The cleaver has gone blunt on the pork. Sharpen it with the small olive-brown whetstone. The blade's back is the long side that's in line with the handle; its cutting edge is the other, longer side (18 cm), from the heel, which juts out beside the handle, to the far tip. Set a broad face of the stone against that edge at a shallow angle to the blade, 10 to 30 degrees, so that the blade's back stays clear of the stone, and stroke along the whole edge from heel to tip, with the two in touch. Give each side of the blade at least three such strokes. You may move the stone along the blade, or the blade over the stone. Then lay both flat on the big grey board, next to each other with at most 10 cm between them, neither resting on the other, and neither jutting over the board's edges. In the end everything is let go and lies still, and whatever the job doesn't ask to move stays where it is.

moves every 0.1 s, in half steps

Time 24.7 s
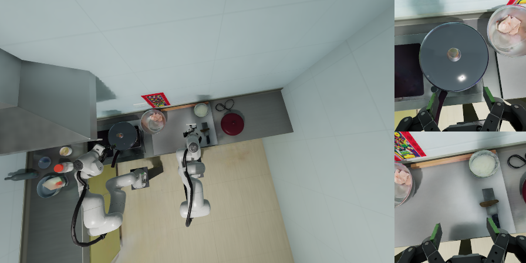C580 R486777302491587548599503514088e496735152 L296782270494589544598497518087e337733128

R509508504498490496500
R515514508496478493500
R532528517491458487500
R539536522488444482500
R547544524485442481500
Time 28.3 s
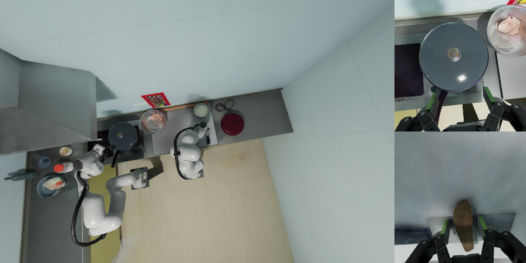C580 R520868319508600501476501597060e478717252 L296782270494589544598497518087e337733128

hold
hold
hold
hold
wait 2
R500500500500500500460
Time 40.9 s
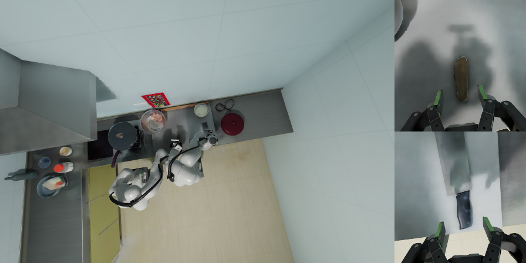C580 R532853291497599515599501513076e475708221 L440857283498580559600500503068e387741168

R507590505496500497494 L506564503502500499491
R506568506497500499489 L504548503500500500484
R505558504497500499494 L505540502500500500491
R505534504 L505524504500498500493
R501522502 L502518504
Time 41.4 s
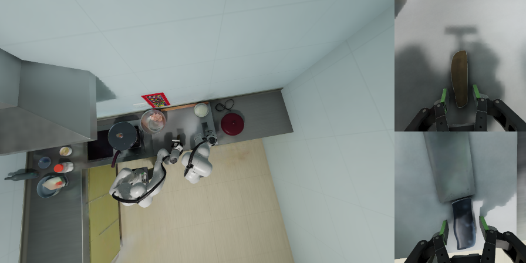C580 R533868291498599513599501513064e499710232 L440867283498580560600500503051e392747170

R502506499 L503508501
L500504500
hold
hold
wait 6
R500500500500500500460 L500500500500500500460
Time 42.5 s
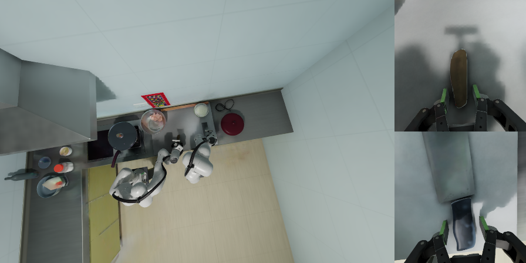C580 R533868291498599513599500513064e500710232 L440867283498580560600500503051e392748170

R500500500500500500460 L500500500500502500460
R500500500500500500460 L500500500500502500460
R500500500500500500460 L500500500499500498462
R500500500500500500460 L500500500500500500471
R500500500500500500460 L499500498500500500475
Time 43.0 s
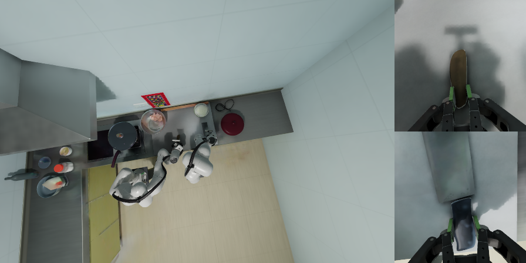C580 R533868291498599513599500513041e500710232 L441868283498580560600500503025e392747170

R500500500500500500460 L499500498500500500475
L499500498500500500475
R485490506496490502490 L499486498497500499490
R470480512491482505490 L498472501496502497490
R440472528487464509490 L493448504485504492490
R425472538484452513490 L488436507475504488490
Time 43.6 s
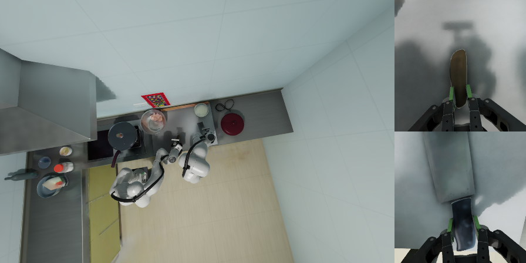C580 R527865294494600507596504528041e494709231 L440863283501582557600498502025e389742173

R414480542485448518490 L486440508469504485490
R421484539485448519490 L488452507469506485490
R421490539484446520490 L492468502470506487490
R417492541479444520490 L493468504469506485490
R418492542476444518490 L495468507469506485490
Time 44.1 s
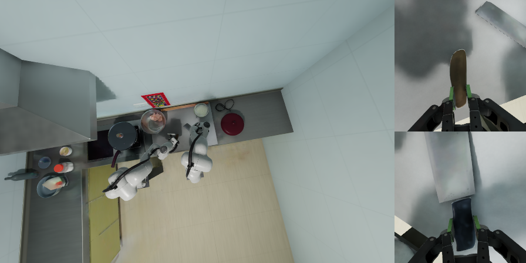C580 R501862305478596481564529572041e501713238 L437849284516595528599484501025e368721196

R420494541475446516490 L497472506469506485490
R423496542473446513490e595560574 L499476507469504485490
R422496540472444511490e586576587 L504476507471506484490
R425498543471444509490 L504474511471506484490
R423498542469444506490 L508476510469506485490e504506516
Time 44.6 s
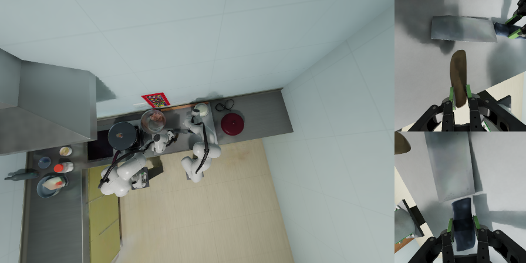C580 R479861314485585449517553583041e518729258 L436843286529596501596471503025e359718206

R422496545470444500490 L514478513468506483490e519516519
R426498545472448499490 L521480518471504484490
R454500532481462499490 L534488525474504485490
R473498522487476498490e476554547 L546488530474506487490
R496496509496490493490e489520517 L550496525484504491490
